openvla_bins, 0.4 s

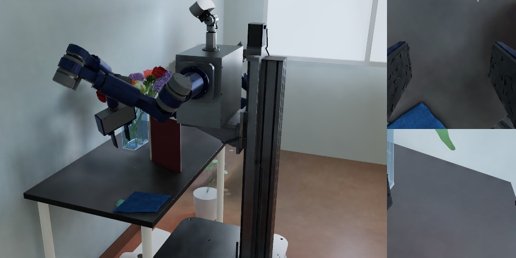R -148 -92 2285, -86 22 46, 26 -59 77, 86. L -297 48 1761, 5 74 67, 76 -47 46, 53. Base. Camera 844, 0 -94 -34

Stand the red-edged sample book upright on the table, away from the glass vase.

128 128 128 128 128 128 255 137 116 138 122 128 127 157 128 128 128
